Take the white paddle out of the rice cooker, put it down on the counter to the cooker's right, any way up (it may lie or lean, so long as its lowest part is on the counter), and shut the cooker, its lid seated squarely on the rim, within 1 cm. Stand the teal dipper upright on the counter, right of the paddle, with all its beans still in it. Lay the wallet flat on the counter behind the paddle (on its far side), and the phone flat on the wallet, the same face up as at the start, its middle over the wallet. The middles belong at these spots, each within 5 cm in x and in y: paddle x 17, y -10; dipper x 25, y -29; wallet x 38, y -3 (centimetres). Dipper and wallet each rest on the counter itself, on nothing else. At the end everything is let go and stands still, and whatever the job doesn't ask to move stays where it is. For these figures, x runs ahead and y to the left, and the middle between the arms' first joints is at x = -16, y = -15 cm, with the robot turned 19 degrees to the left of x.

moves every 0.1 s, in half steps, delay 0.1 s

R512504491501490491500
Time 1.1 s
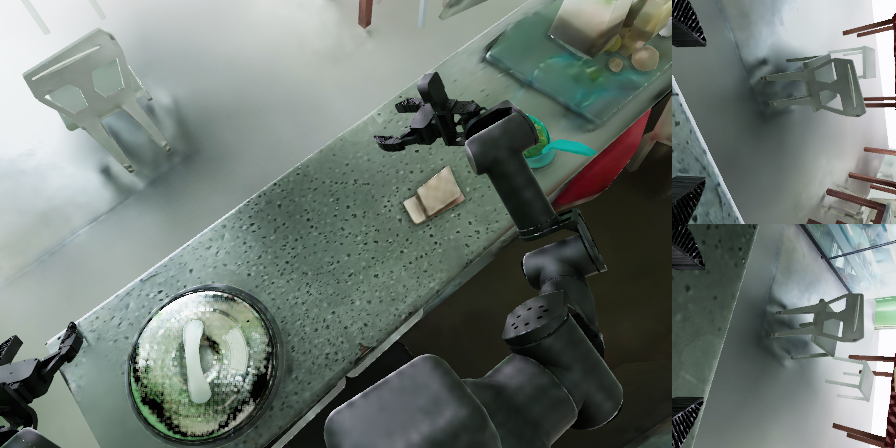C568 R523716407429557541552502585105e601685305 L346715282482557580597499523105e423690183

R523506481501482482500
R545512471503470472500
R554518460504460463500
R565524458503458457500
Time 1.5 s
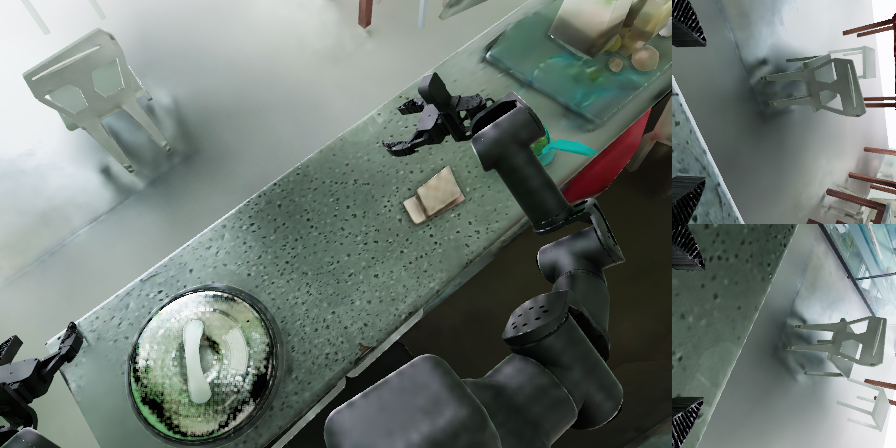C568 R528717402432566530536495593105e606678307 L346715282482557580597499523105e423690183

R566522453503456457500
R566520456504454455500
R566520456504454455500
R565518455503456457500
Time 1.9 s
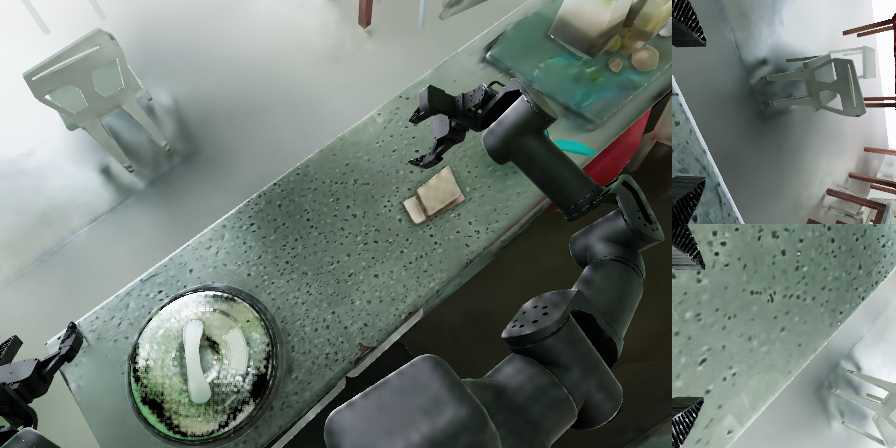C568 R541722392448585512502487599105e614665310 L346715282482557580597499523105e423690183

R565518455503456457500
R562516456504454458500
R560516455504454458500
R559514456503456460500
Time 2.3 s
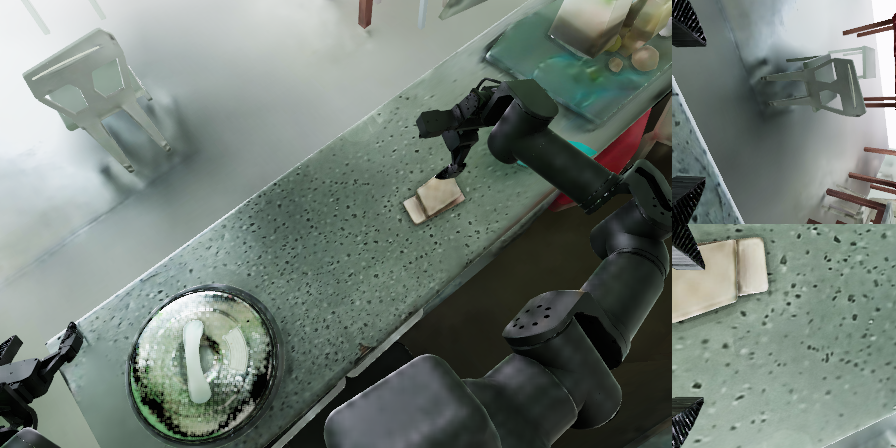C568 R555725383474597502466489593105e618657311 L346715282482557580597499523105e423690183

R555514459502458462500
R542510469501470471500
R528508477500478481500
R513502489501488491500
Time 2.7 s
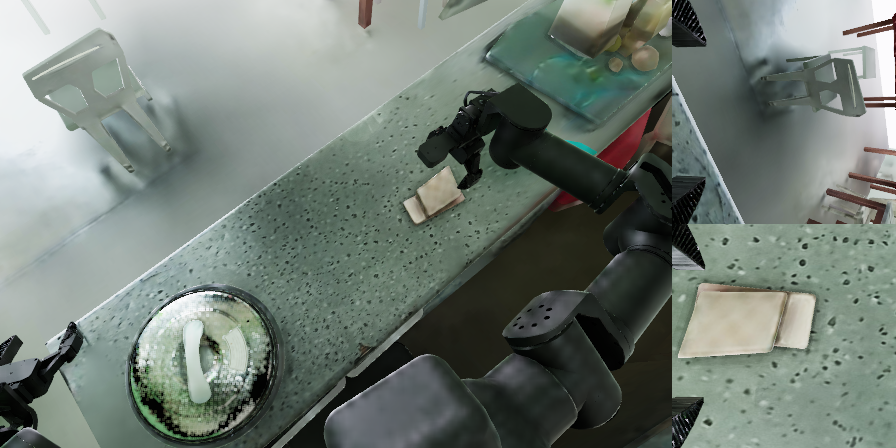C568 R564728376498600500442499581105e620652310 L346715282482557580597499523105e423690183

R505500496
hold
hold
hold
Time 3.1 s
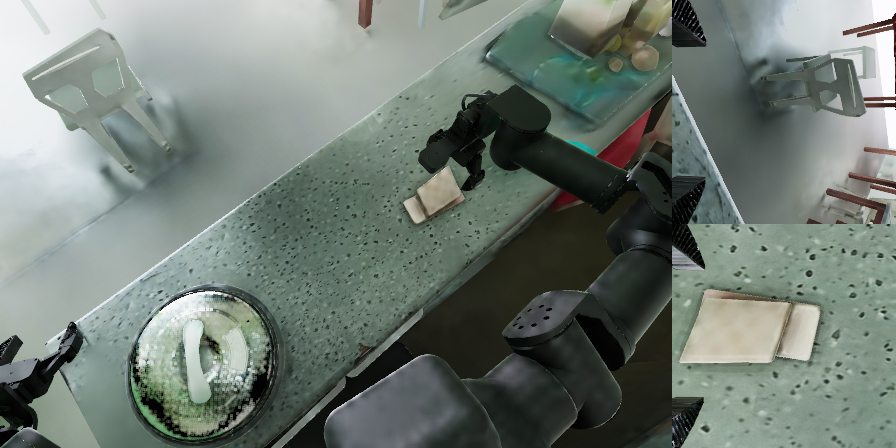C568 R566728375500600500439500579105e620652310 L346715282482557580597499523105e423690183

hold
R500526496500502500500
R496552491500504500500
R495584485
R497598486497502501500
R500582488
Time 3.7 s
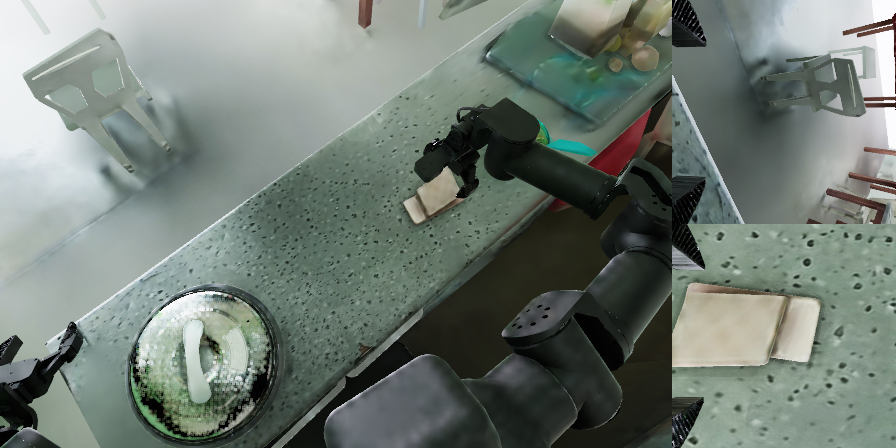C568 R565739375500600501441499580105e619656310 L346715282482557580597499523105e423690183

R500560493
R498528499500500500460
R499512497500500500460
R499500502500500500460
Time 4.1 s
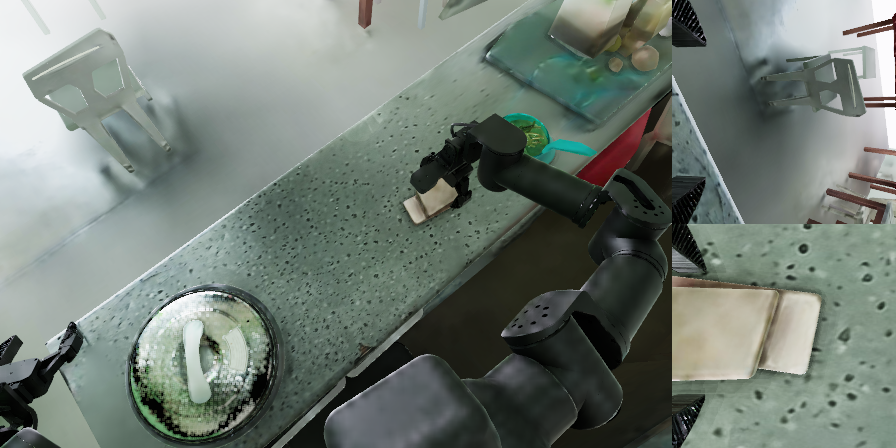C568 R565749373500600500441500581087e617661309 L346715282482557580597499523105e423690183

R500500500500500500460
R500500500500500500460
R500500500500500500460
R500500500500500500460
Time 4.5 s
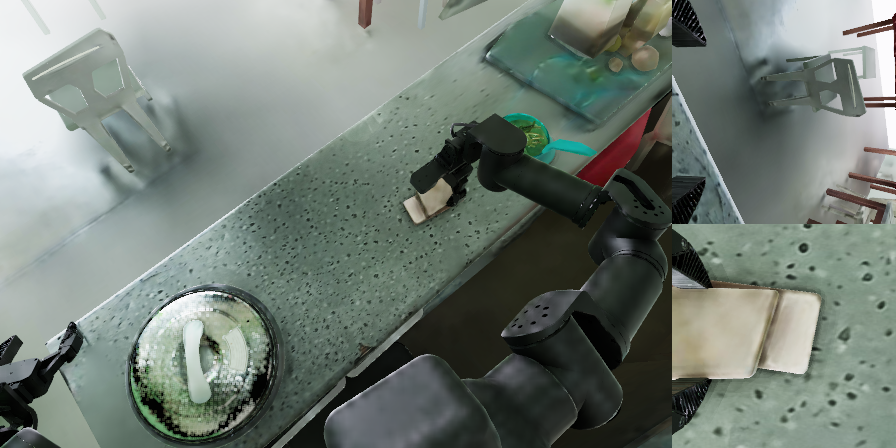C568 R565749373500600500441500581076e618661309 L346715282482557580597499523105e423690183

R500478500
R500456500
R498446503
R498450503
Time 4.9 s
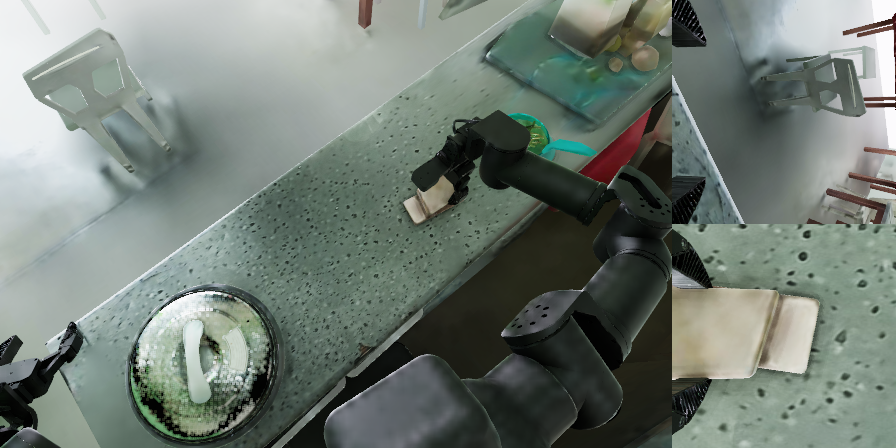C568 R565743373500600500441500581076e619658309 L346715282482557580597499523105e423690183

R498470503
R498486503
R497496501
hold
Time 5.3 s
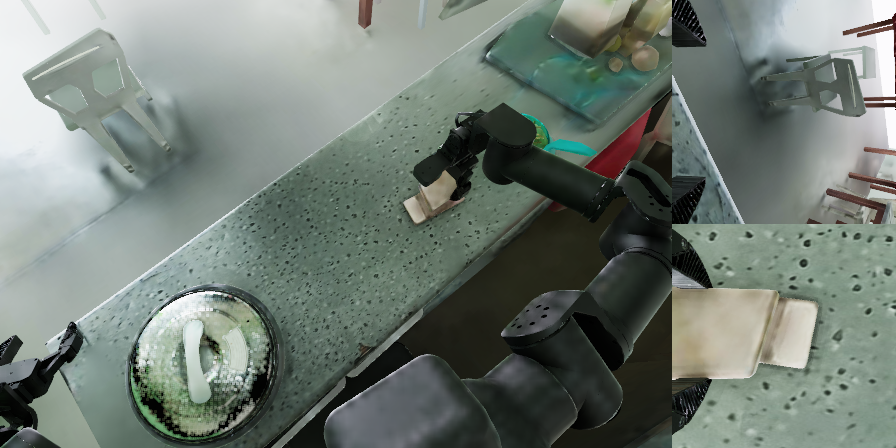C568 R565739373500600500441500581076e619656309 L346715282482557580597499523105e423690183

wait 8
R476498493
R450498486
R408498475
R384496467499496502490
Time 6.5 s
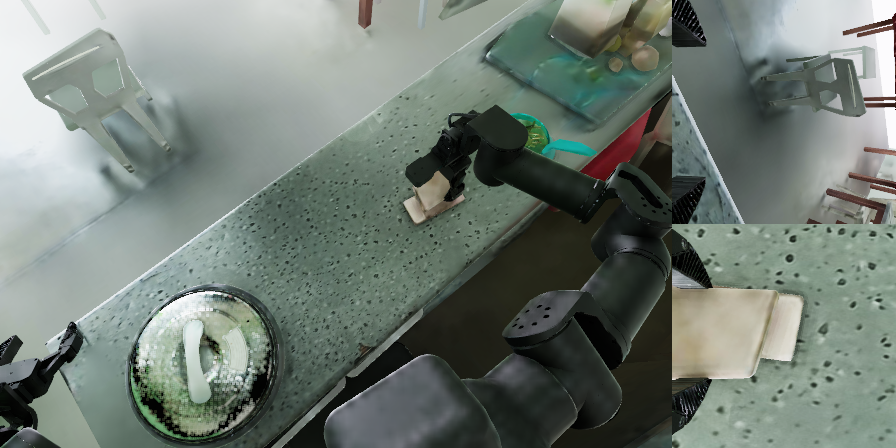C568 R559739372501600500442500581076e616660310 L346715282482557580597499523105e423690183

R364494462499494502490
R363494464501494503490
R358496464501494503490
R363496464e406524532
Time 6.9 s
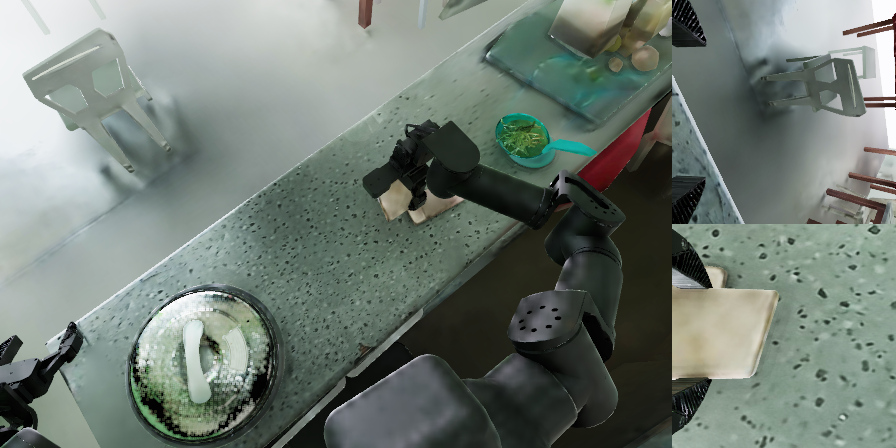C568 R534738365501600500440501580076e602672315 L346715282482557580597499523105e423690183

R363496464499496502490e400510533
R368496467502494501490
R366498466503494499490
R368502463
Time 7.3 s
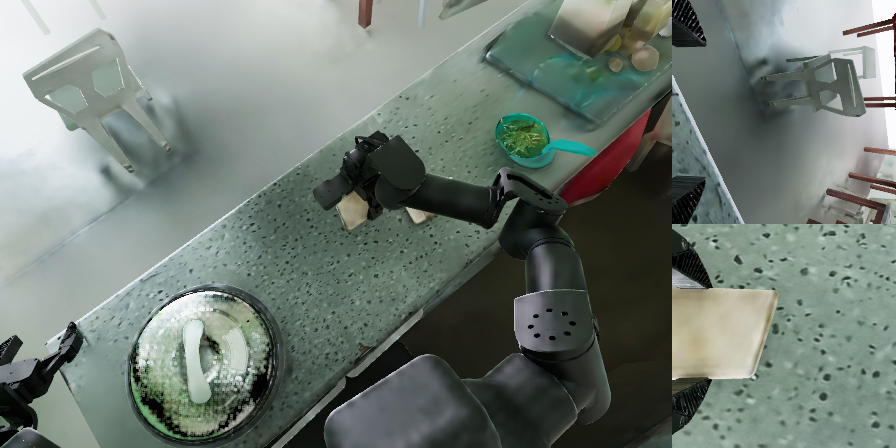C568 R507737358500600500438500579076e582676320 L346715282482557580597499523105e423690183

R368504463500496500490e384486514
R369504465e384474510
R372502472503496499490
R370506468503496499490
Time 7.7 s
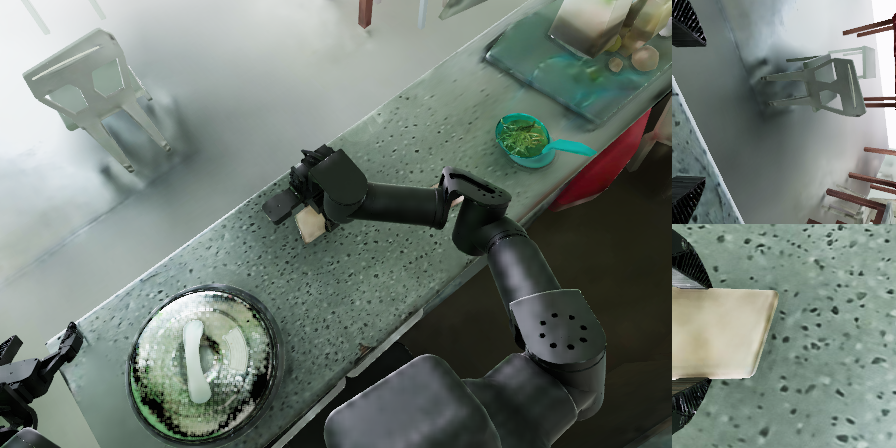C568 R481738350500600499437500577076e558675320 L346715282482557580597499523105e423690183

R383520469501496498490
R397530473e394476466
R441542485e435482477
R475544499
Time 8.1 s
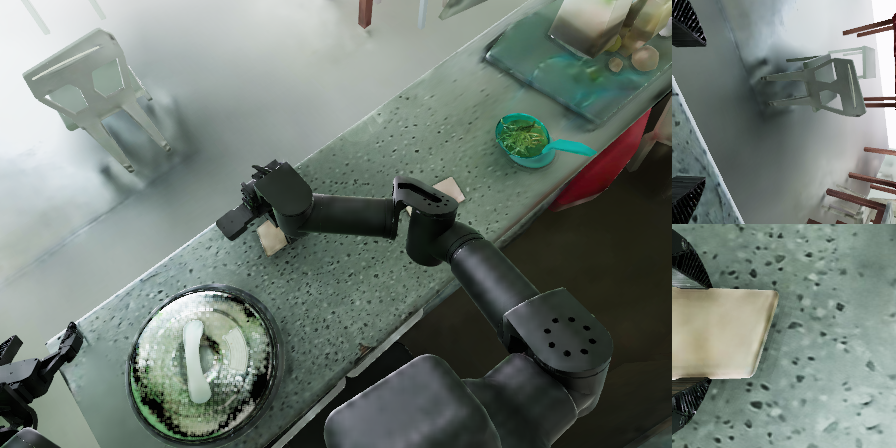C568 R459743344500600499435501576076e537672315 L346715282482557580597499523105e423690183

R498542503
R501534498
R503518499
R501508498
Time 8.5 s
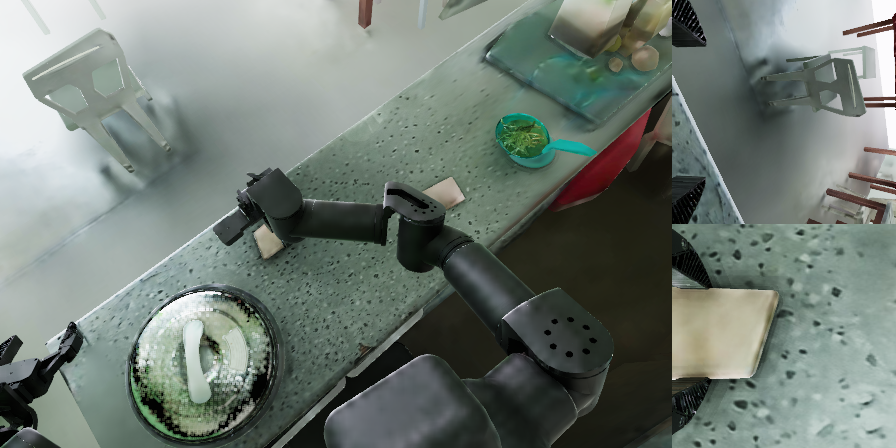C568 R457749344500600500435500576076e533672312 L346715282482557580597499523105e423690183

R499504497
hold
hold
hold
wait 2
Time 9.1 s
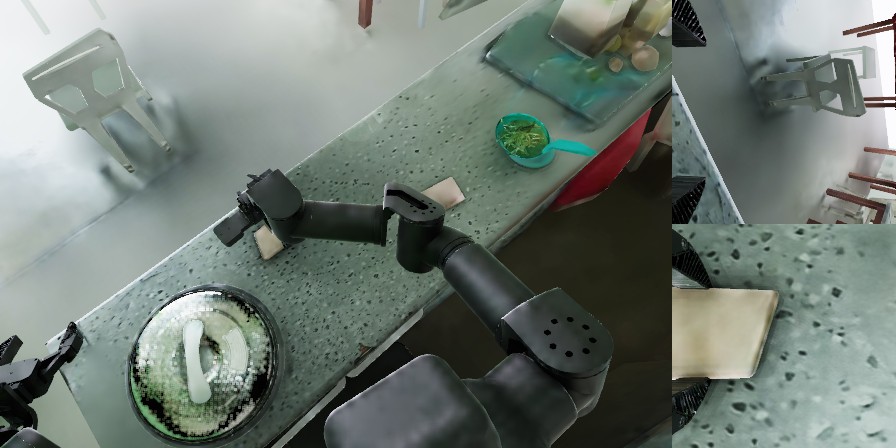C568 R457750344501600500435500576076e532672312 L346715282482557580597499523105e423690183

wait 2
R500500500500498500525
R500500500500498500525
R502500501500500500522
R502500501500500500511
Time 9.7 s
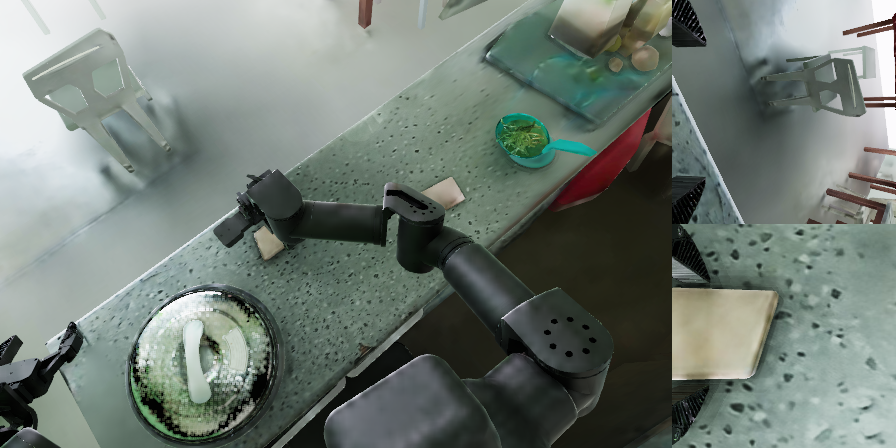C568 R457750344501600500434500575093e532673312 L346715282482557580597499523105e423690183

hold
hold
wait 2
R505474503 L508480498
R508448502 L516460496496500500500
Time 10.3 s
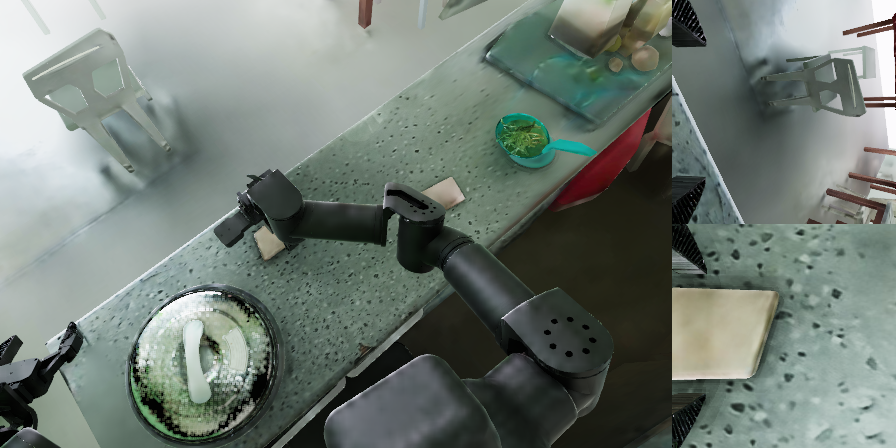C568 R457750344501600500434501575101e534672313 L347715282482558580597498523105e423690183

R536434515502504501500 L533430492493500500500
R565438520 L547410488493502500500
R602460529502506501500e608480553 L567404486491502499500
R620476530501506503500e623480548 L575410480487500499500
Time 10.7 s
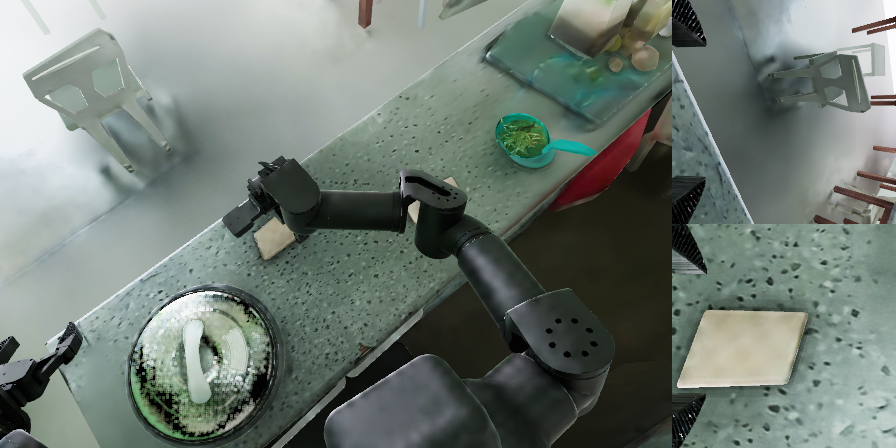C568 R467739346501600500436501577101e544670319 L355703279483563576597498524105e420686181

R633484536502506501500 L591424480484502500491
R632486533500508500500 L597438479482502499491
R632488529500508500500 L601456468478500498487e447370426
R631488527500508500500 L622458457474498496490e450358428
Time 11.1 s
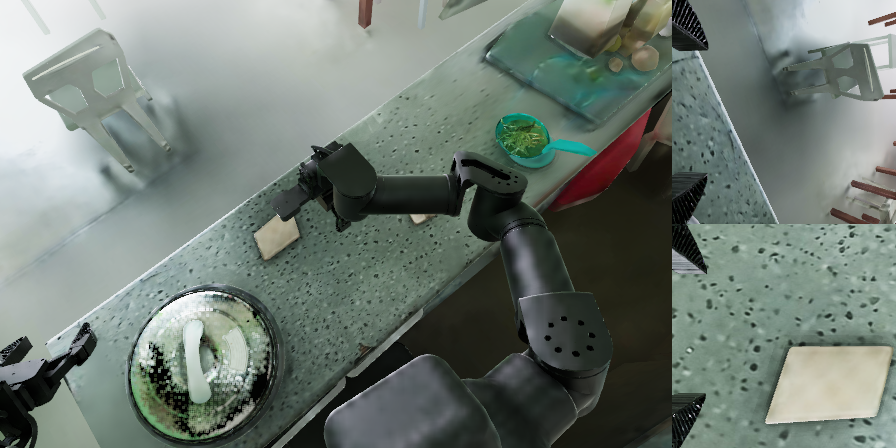C568 R493736353500600500440500580101e570667325 L369692277485569571597499522099e414676177

R630488529500508500500e620462495 L652456445468498495488e458338419
R631488530500508500500e615456488 L676454433465498493492e466310409
R634484534501506498500 L692454422461496491488e473306416
R632484533500508500500 L700460408456492488492e480330436
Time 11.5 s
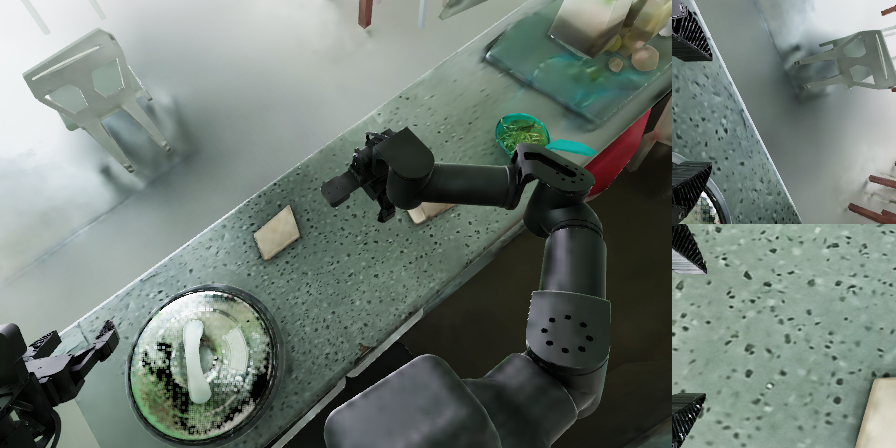C568 R522733359500600500444501583101e596659323 L386688276487575565598502518085e408661170

R632486533502508501500 L700470397453488485488e487366459
R634486534503508499500 L696478389450486486491e491402480
R629488531501508498500 L682484393450486486489e490430497
R621488528500508500500 L666488399452488487493e491454511
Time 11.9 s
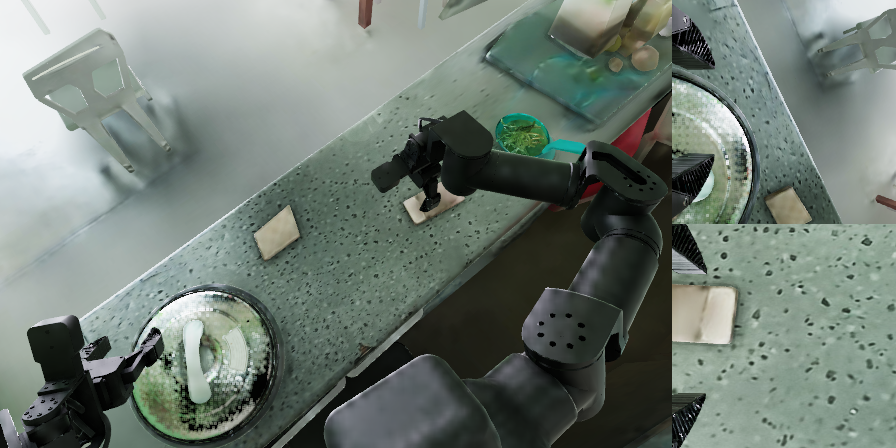C568 R545731365500600500448500585101e612651317 L409683270489583555598500519074e406648167

R593490524500506500500 L626494419460494492493e492470514
R569492518 L582498449474500496500
R530496509 L533498485493500500500
R513498506 L507498500
